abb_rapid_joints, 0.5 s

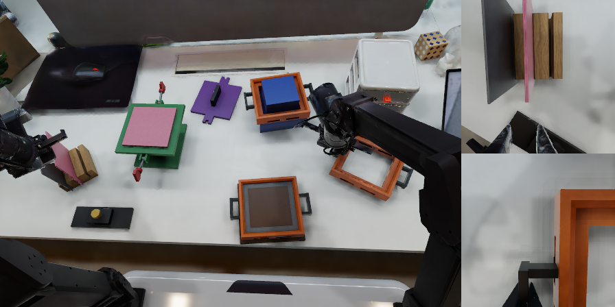R joints 23 112 81 -46 16 51, 400 -186 39, 29 -16 -94, -49 -87 0, 6. L joints 35 84 81 -64 1 2, 274 500 178, 28 19 -94, 55 -83 0, 15. Camera -11 -9 742, 48 12 -87, 6 -99 -11
T_ROB_R: MoveAbsJ [22.9,112.4,81.4,-45.5,15.6,50.6], vmax, fine, tool0;
T_ROB_R: g_MoveTo 5.8;
T_ROB_L: MoveAbsJ [35.4,84.2,80.7,-64.3,1.2,2.0], vmax, fine, tool0;
T_ROB_L: g_MoveTo 14.7;

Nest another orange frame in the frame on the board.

T_ROB_R: MoveAbsJ [36.8,106.2,89.0,-60.3,17.1,54.5], vmax, fine, tool0;
T_ROB_R: g_MoveTo 0.0;
T_ROB_L: g_MoveTo 15.3;
